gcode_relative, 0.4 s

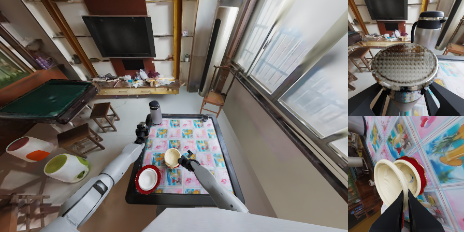R 430 13 106, 43 45 -78, -40 -69 -61, 9. L 704 362 205, 96 8 -27, 8 -100 0, 66. Base. Camera 156 60 1010, 66 0 -75, 0 -100 0

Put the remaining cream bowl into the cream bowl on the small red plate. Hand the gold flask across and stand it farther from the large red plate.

T1 G91 G1 X-3.6 Y0.6 Z-32.1 A-0.2 B0.5 C0.0 S0.0
T2 G91 G1 X0.0 Y0.0 Z0.0 A0.0 B0.0 C0.0 S24.9
